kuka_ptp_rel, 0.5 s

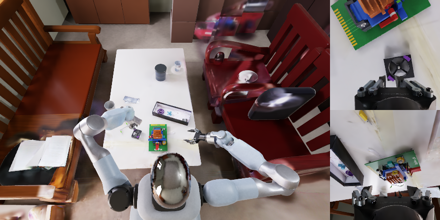R joints 33 6 -84 116 -118 11 28, 424 -161 210, 37 71 -60, -89 45 -1, 78. L joints 127 60 -61 -83 -32 1 40, 550 230 96, 13 -6 -99, -86 50 -14, 22. Camera -90 32 1383, 53 -3 -85, -3 -100 2

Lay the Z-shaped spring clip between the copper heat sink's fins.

R: GRIP(78.6)
L: PTP_REL {A1 0.34, A2 4.42, A3 4.72, A4 0.00, A5 15.74, A6 2.05, A7 -3.92}
L: GRIP(22.0)
